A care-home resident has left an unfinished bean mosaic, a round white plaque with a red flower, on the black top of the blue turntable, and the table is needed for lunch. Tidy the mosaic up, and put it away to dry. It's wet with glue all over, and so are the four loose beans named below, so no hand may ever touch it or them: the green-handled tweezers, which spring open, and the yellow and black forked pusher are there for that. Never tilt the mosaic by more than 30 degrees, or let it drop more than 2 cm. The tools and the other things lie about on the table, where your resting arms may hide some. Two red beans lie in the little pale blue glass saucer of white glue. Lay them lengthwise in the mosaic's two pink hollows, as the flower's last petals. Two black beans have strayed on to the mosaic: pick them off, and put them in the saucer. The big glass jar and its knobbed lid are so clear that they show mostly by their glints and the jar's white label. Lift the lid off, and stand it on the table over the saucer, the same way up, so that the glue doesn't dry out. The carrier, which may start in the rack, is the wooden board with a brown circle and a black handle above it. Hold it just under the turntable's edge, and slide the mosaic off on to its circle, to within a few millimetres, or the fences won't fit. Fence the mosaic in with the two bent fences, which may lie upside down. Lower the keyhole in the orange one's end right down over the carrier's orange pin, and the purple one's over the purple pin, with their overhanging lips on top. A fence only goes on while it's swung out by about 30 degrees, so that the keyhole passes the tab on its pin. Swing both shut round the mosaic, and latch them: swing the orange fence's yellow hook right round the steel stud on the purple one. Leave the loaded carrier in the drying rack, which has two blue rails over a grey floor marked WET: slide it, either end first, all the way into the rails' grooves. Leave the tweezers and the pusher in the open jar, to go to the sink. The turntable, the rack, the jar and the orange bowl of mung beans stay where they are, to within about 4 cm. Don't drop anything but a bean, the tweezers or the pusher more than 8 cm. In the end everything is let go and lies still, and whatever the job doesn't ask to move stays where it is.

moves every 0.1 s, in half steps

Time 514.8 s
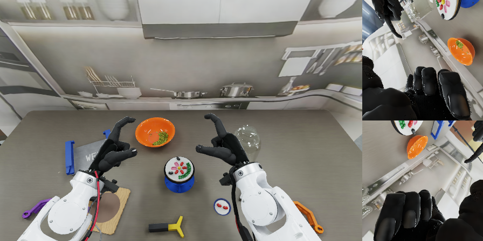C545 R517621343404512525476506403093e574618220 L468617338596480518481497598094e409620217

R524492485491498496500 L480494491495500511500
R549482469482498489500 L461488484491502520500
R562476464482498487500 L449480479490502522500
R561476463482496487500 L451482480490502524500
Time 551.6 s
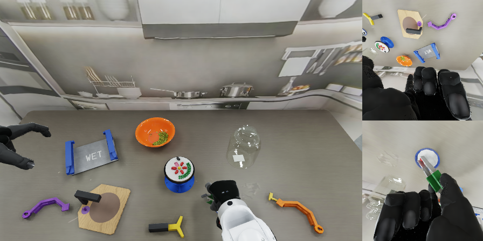C545 R526664317472596506482501402020e570619205 L410600313562578495475526593094e371578208

R503462505
R503476505
R503488505
R503494505
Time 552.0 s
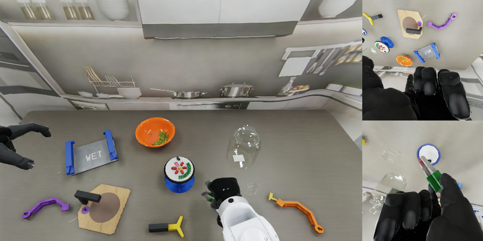C545 R526661317472596506482501402020e571619205 L410600313562578495475526593094e371578208

R503494505
R503494505
R503496503
hold
hold
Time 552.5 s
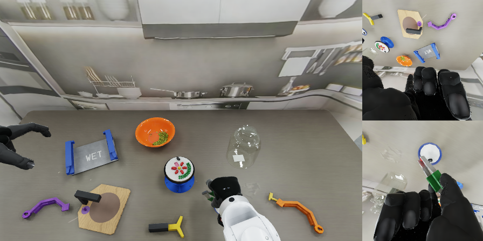C545 R527660317472596506482501402020e572618206 L410600313562578495475526593094e371578208

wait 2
R500480500499484498500
R498458501499468496500
R504444507501464494500
R505444505501462494500
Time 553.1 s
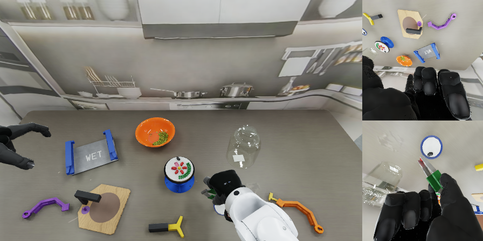C545 R526653317473596498504500400020e579616210 L410600313562578495475526593094e371578208

R504446507501462494500
R502448509499464494500
R498452510499464494500
R495454513501464494500
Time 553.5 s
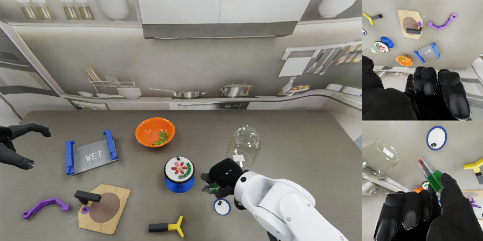C545 R525643317478597490532498405020e586611218 L410600313562578495475526593094e371578208

R492464517501464494500
R487470518499464494500
R481476518499462494500
R476478521499462494500
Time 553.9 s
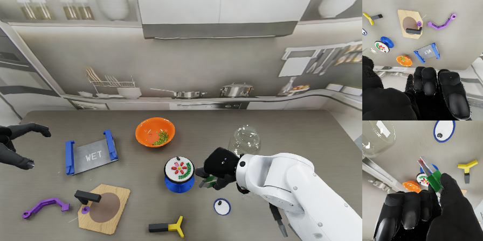C545 R521637319485598485557496418020e589609229 L410600313562578495475526593094e371578208

R471484524499462496500
R467488525499462496500
R463492526499464496500
R458492527499464496500e494464583
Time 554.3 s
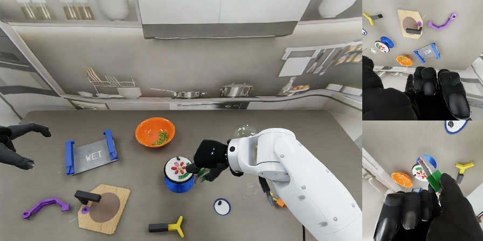C545 R514635324493598481577493436020e586606243 L410600313562578495475526593094e371578208

R456496526497462495500e494456585
R464500528498462493500
R458502527497462495500
R454504526499462496500
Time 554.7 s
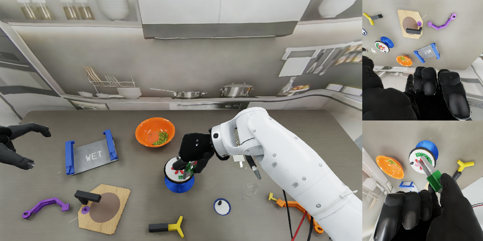C545 R505634328500598479591491460020e583596260 L410600313562578495475526593094e371578208

R467508527500462490500
R473512526499462489500e473382594
R475516525499462489500e450392587
R479520526501462488500
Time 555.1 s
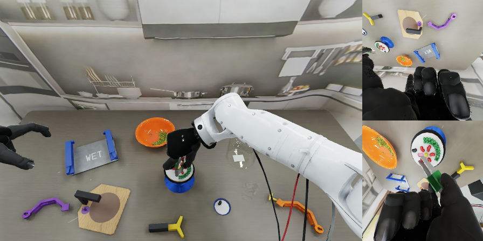C545 R498636332510597479598487488020e577576277 L410600313562578495475526593094e371578208

R485526521500464490500
R486528513498470493500
R494524509498480493500e435466529
R498522508499484496500e447468522
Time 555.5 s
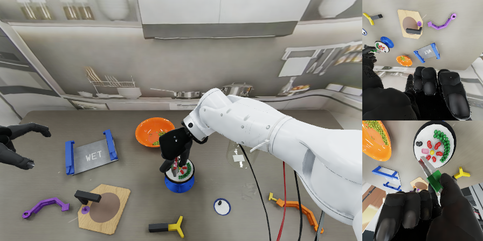C545 R495640334516597481599485507020e563570285 L410600313562578495475526593094e371578208

R506522508501486494500
R507522506501488494500
R501518502501488496500
R500516502499488496500
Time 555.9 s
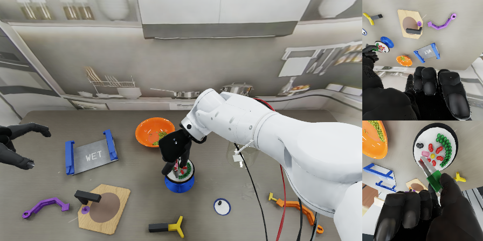C545 R495644334521596483597482517020e555568287 L410600313562578495475526593094e371578208

R500518502499490498500
R500514502500494498500
R502512499e483496502
R500506498e491492502
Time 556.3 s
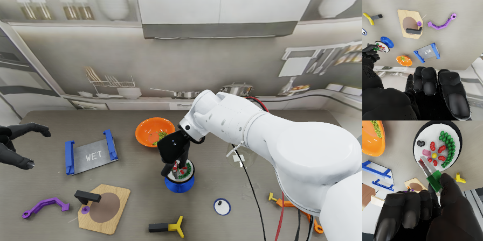C545 R494645334520596483597483520020e550568287 L410600313562578495475526593094e371578208

R508504502
R503502503
hold
hold
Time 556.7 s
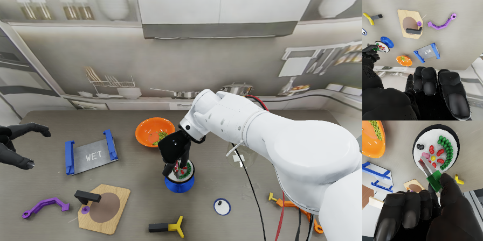C545 R495645335522596484596481520020e549568287 L410600313562578495475526593094e371578208

hold
hold
hold
hold
R500490502500516500500
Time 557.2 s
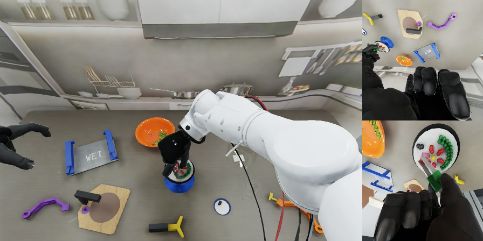C545 R495646335522596483596481518020e551568287 L410600313562578495475526593094e371578208

R499480506500532500500
R499466506500536502500
R494464507499536504500
R495468505499536504500e561480488
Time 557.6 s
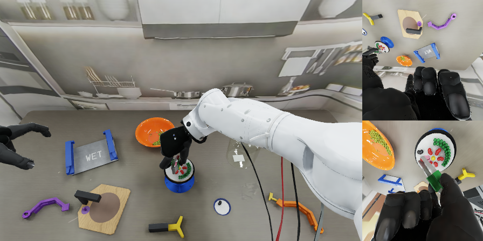C545 R494641337516596477598482491020e564566285 L410600313562578495475526593094e371578208

R499472504500538502500e554472489
R507474506503536497500
R505472505500536498500
R499470506500536500500
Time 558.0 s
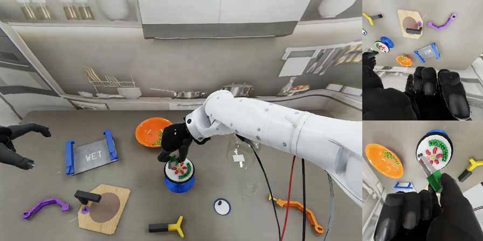C545 R495636338509596473591481464020e574563282 L410600313562578495475526593094e371578208

R498470510502536500500
R498472510502536500500
R498472510502538500500
R497474512502538500500
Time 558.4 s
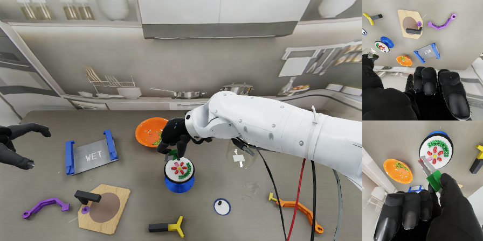C545 R494632341501596472577481439020e579561280 L410600313562578495475526593094e371578208

R495476511500536500500
R494478515500536502500
R494480517501538502500
R495486519502538500500
